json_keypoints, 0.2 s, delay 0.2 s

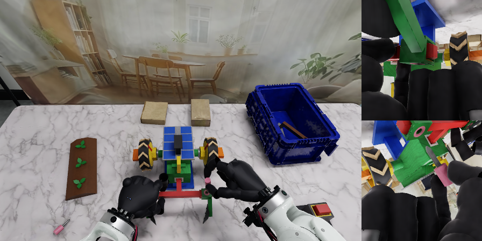R 361 -78 192, -3 95 -30, -100 -5 -6, 13, tips -9 -147 192, -1 -158 184, -30 -137 94, -13 -136 82, 2 -128 80. L 360 35 115, 20 -63 -75, 97 0 25, 14, tips -26 156 182, -17 165 176, -29 139 86, -18 136 76, 1 130 70. Camera 86 -10 715, 68 0 -73, -1 -100 0
{"right": {"points": [365.3, -192.5, 228.9, 377.7, -77.5, 193.2, 345.2, -79.2, 191.4], "thumb": [-8.6, -147.3, 192.0], "index": [-0.6, -158.4, 184.0], "middle": [-29.6, -137.4, 94.5], "ring": [-13.3, -136.4, 82.4], "little": [1.9, -128.4, 80.1]}, "left": {"points": [336.0, 110.2, 205.9, 376.4, 35.2, 119.8, 344.0, 35.1, 111.2], "thumb": [-26.5, 156.0, 181.6], "index": [-17.5, 165.2, 176.2], "middle": [-29.0, 138.9, 85.6], "ring": [-17.9, 135.9, 75.7], "little": [0.9, 130.2, 69.6]}}

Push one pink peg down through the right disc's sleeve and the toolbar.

{"right": {"points": [364.5, -199.2, 198.8, 372.4, -82.1, 171.0, 348.0, -83.5, 169.1], "thumb": [-9.3, -146.5, 192.7], "index": [-0.7, -158.6, 184.1]}, "left": {"points": [336.0, 110.3, 205.9, 371.8, 35.2, 118.5, 348.7, 35.1, 112.5], "thumb": [-26.9, 155.6, 181.8], "index": [-17.6, 165.5, 176.4]}}
